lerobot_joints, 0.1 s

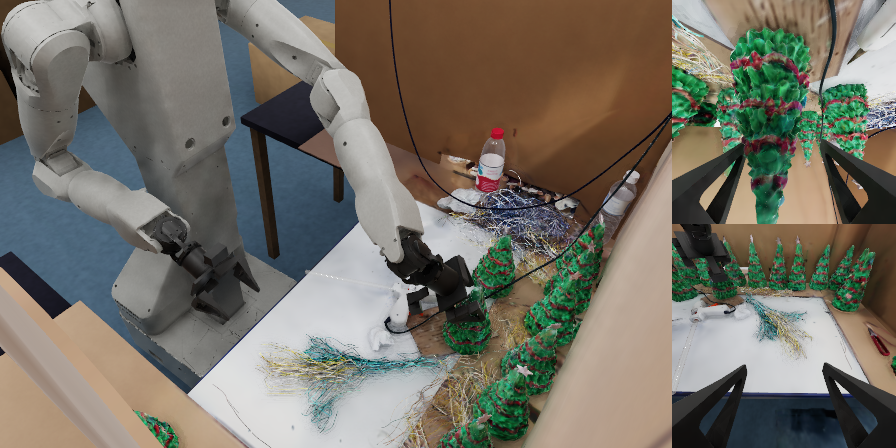R joints 31 -3 -3 125 -3 -27 1, 443 -244 112, 92 1 -39, 1 -100 1, 90. L joints 65 3 -80 -38 -73 -1 69, 844 36 122, 58 46 -68, -60 80 2, 87. Torso joints -275. Base. Camera 960 -625 930, -42 59 -70, 82 58 0
{"right_j1.pos": 31.1, "right_j2.pos": -3.1, "right_j3.pos": -2.8, "right_j4.pos": 125.4, "right_j5.pos": -3.1, "right_j6.pos": -27.4, "right_j7.pos": 1.2, "right_grip.pos": 100, "left_j1.pos": 64.9, "left_j2.pos": 2.5, "left_j3.pos": -80.0, "left_j4.pos": -38.2, "left_j5.pos": -72.9, "left_j6.pos": -0.7, "left_j7.pos": 69.0, "left_grip.pos": 97, "t1.pos": -275.0, "forward.pos": 0.0, "left.pos": 0.0, "turn_left.pos": 0.0}

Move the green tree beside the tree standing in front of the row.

{"right_j1.pos": 31.1, "right_j2.pos": -3.1, "right_j3.pos": -2.8, "right_j4.pos": 125.4, "right_j5.pos": -3.1, "right_j6.pos": -27.4, "right_j7.pos": 1.2, "right_grip.pos": 99, "left_j1.pos": 65.3, "left_j2.pos": 2.5, "left_j3.pos": -80.0, "left_j4.pos": -38.6, "left_j5.pos": -73.0, "left_j6.pos": -0.6, "left_j7.pos": 68.5, "left_grip.pos": 97, "t1.pos": -275.0, "forward.pos": 0.0, "left.pos": 0.0, "turn_left.pos": 0.0}
